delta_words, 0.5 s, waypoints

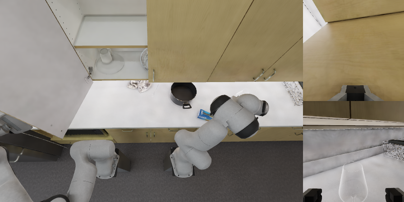R 749 999 559, 49 32 81, 85 1 -52, 78. L -590 660 283, 79 22 57, 21 -97 9, 0. Camera 1230, 0 88 48, 100 -1 0

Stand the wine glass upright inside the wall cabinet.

R right 15 down 3 away 4 tipaway 1 tipright 1 L right 0 tipaway 1
